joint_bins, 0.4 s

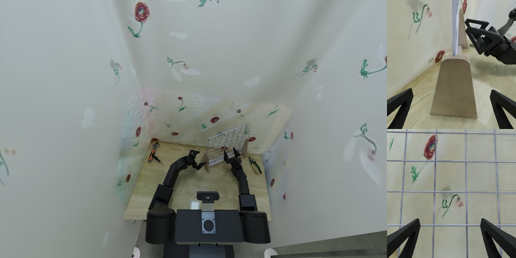R joints -17 15 2 -72 -14 26 -31, 550 -219 180, 79 35 50, 40 -92 0, 78. L joints 26 -12 -21 86 34 -40 -36, 490 -2 166, 46 -85 -26, -88 -47 0, 99. Camera -115 67 1217, 65 0 -76, 1 -100 1

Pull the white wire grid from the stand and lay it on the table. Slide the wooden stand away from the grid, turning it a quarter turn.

119 126 130 132 128 127 133 197 132 135 124 120 120 130 132 253
